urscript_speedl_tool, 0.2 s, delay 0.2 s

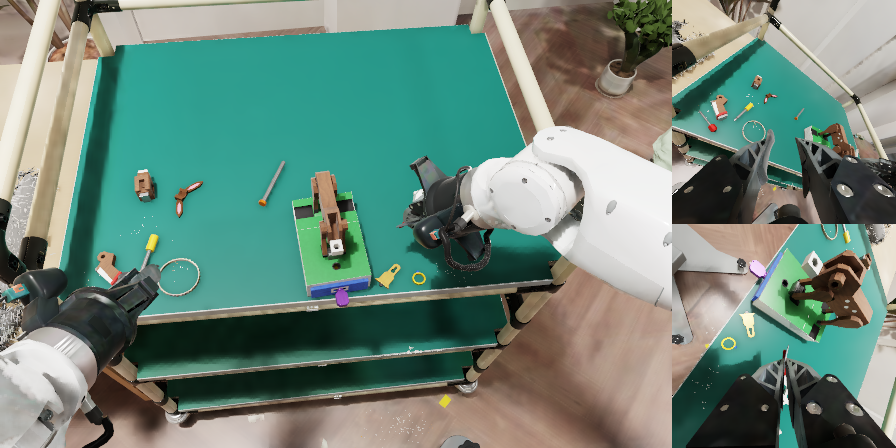R 107 652 389, -41 86 32, -55 -51 66, 4. L -224 576 263, 17 58 79, 79 -56 25, 28. Camera 746, 1 86 51, 100 -1 0

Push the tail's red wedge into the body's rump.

speedl(in_tool([0.038, 0.072, -0.050, -0.56, 0.23, -0.45]), a=5) # right
rq_move(255) # right
speedl(in_tool([0.000, 0.009, -0.005, 0.00, -0.01, -0.74]), a=5) # left
rq_move(170) # left
